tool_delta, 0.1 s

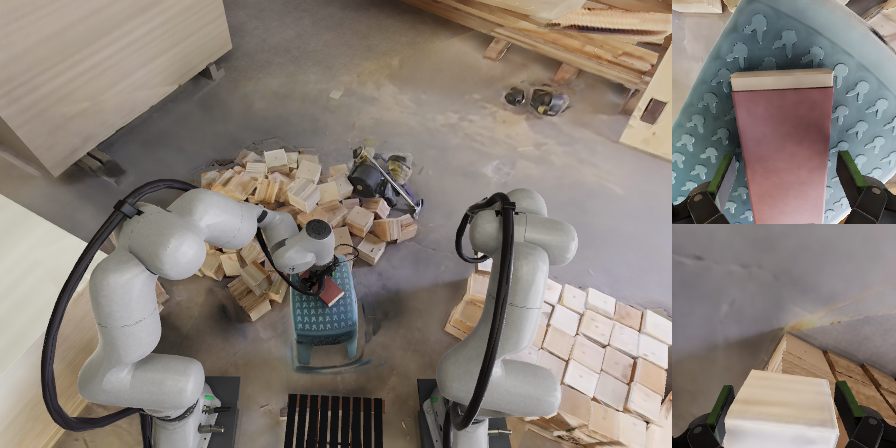R 615 1340 737, -4 100 0, 100 4 -4, 91. L -27 1231 558, 0 100 -1, 73 0 68, 91. Camera 1244, 2 84 54, 100 -2 0

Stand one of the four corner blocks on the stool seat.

R484505497497500512500 L500500500500500500500
